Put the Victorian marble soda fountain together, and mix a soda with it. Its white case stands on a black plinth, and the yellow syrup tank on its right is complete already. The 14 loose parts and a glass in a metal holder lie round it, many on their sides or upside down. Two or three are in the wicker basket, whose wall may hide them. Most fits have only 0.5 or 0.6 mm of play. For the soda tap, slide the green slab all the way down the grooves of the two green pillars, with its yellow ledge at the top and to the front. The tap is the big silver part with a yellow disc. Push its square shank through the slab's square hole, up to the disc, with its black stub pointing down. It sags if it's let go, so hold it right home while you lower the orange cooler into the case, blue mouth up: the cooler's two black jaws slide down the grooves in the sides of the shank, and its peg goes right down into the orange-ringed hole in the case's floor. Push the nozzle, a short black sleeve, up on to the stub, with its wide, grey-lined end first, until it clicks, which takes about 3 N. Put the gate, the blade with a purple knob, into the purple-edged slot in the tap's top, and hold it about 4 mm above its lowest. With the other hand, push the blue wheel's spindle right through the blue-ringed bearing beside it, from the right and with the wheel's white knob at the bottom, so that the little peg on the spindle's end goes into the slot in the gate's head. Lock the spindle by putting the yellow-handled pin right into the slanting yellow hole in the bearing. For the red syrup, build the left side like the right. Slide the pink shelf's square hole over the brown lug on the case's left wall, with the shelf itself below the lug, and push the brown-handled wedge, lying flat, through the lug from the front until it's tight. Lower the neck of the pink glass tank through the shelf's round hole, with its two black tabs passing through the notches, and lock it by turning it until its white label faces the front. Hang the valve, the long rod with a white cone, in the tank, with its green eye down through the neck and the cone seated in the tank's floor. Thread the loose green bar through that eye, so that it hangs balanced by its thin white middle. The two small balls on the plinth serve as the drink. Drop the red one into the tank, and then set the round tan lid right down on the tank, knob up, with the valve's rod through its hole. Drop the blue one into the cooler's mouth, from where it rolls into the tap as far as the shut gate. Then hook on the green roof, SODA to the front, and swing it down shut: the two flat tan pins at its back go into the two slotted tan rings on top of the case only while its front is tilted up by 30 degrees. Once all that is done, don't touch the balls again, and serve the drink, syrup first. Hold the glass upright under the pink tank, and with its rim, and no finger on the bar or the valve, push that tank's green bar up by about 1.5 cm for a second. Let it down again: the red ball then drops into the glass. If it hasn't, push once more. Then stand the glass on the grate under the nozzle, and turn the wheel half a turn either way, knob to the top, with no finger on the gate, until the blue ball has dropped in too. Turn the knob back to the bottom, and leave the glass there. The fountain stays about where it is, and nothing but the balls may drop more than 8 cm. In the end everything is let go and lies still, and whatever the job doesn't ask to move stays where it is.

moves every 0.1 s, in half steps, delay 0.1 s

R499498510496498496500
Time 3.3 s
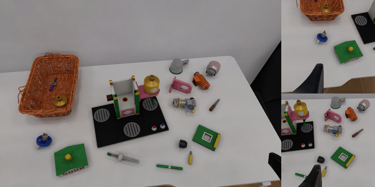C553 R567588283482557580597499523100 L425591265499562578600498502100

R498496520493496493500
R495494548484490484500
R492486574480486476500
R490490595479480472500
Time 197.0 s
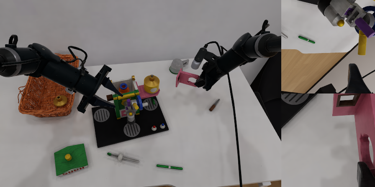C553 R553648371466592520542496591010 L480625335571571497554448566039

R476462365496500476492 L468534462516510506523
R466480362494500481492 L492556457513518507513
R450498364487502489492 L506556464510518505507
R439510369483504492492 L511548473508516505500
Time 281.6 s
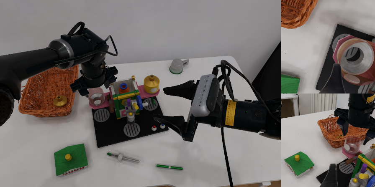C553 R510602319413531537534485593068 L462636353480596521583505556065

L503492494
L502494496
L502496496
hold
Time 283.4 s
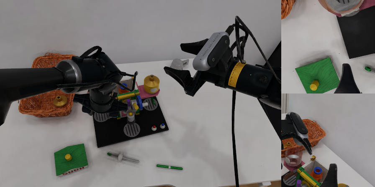C553 R520588345429526565557467575068 L468637330475595519596527489045

R517472530506512499500 L537542458483582524488
R508482517504506498500 L537552456481584526492
R505488509 L539556456481584526489
R501488506 L541558456481584526493
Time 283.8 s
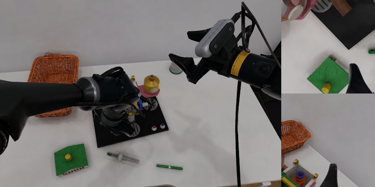C553 R523584350433525570561464571068 L474642322473594522576535445031

R502490504 L543558456483584526494
R502490504 L545558456483584524500
R502490504 L545558454485586525500
R502494504 L545560452485586525500
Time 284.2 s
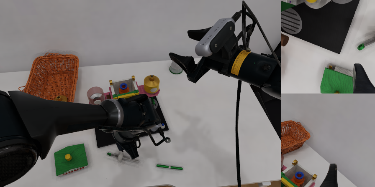C553 R523583350433525570561463570068 L482649315472593525538535414023

R500496502 L543558450486584523500
L542556448488582523500
L530546459490564517500
L519536470495548514500
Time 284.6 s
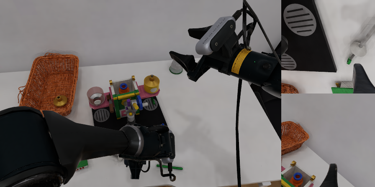C553 R523583350434524571561463570068 L490657308474592530492529405023

L508526485497526508500
L499518494497512506500
L494516497498506504500
L494514497
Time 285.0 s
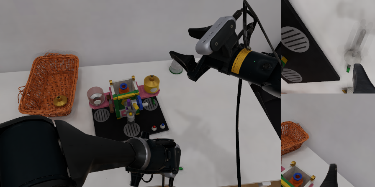C553 R523583351434524571561463570068 L492659305476591532477527406023

L494514499
L494514499
L494512499
L496508500
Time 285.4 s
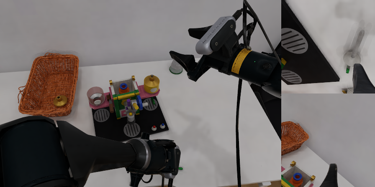C553 R523583351434524571561463570068 L492660305475591532476526406023

L496504500
hold
hold
hold
